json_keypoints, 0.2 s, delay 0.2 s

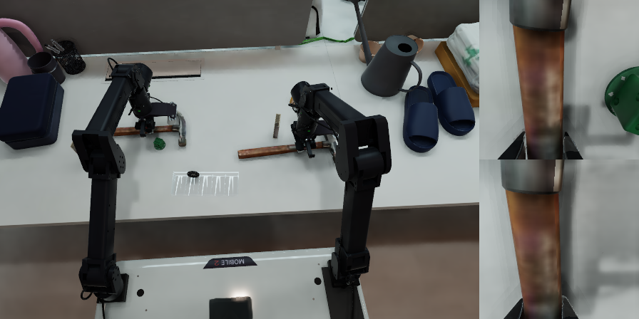R 390 -249 18, -1 0 -100, -100 -4 1, 26. L 498 244 22, -1 2 -100, -100 2 1, 26. Camera -108 -36 842, 49 -1 -87, -6 -100 -2
{"right": {"points": [391.8, -249.0, 138.4, 413.3, -247.7, 18.2, 367.4, -249.8, 18.7]}, "left": {"points": [499.6, 242.2, 141.6, 475.3, 244.5, 21.9, 521.4, 243.7, 21.4]}}

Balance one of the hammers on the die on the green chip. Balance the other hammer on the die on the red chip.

{"right": {"points": [392.7, -249.4, 161.1, 401.0, -248.8, 41.0, 381.0, -249.7, 41.3]}, "left": {"points": [495.2, 242.1, 159.8, 489.7, 243.2, 39.5, 509.7, 242.8, 40.3]}}
